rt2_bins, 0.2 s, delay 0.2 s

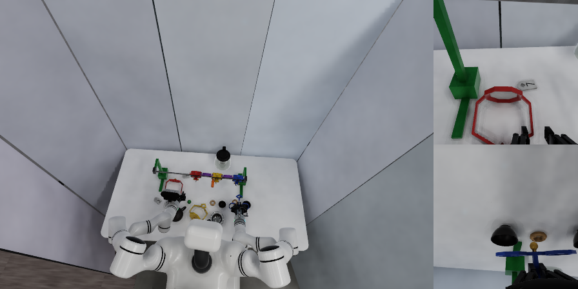R 351 -173 82, 78 -4 -63, -2 100 -9, 7. L 407 180 50, 73 -5 -68, -7 -100 0, 24. Camera -103 -35 1409, 54 1 -84, 6 -100 3

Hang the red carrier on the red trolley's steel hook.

0 142 128 127 136 108 124 255 128 128 128 128 128 128 151
